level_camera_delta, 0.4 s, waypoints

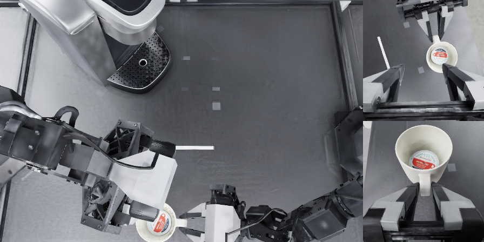R 3 685 -5, -82 58 4, 7 2 100, 16. L -52 530 49, 44 89 -13, -29 0 -96, 55. Camera 794, 0 96 29, 100 0 0

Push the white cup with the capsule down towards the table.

R496539500501500500484 L495494502500500499499
